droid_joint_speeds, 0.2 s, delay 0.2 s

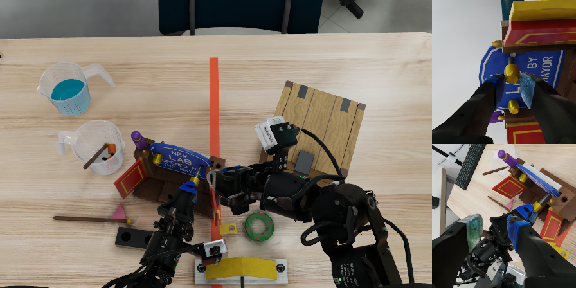R joints -7 18 -11 121 57 0 -62, 246 -2 235, 42 76 -50, 44 -65 -62, 23. L joints 3 -21 53 66 79 38 27, 275 43 104, 94 -34 -7, -6 5 -100, 15. Camera 1 2 865, 43 0 -90, 0 -100 0

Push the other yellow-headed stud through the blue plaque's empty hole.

[0.00, 0.00, 0.00, 0.00, 0.00, 0.00, 0.00, 0.74, -0.04, 0.03, 0.01, -0.03, -0.02, -0.01, -0.01, 1.00]
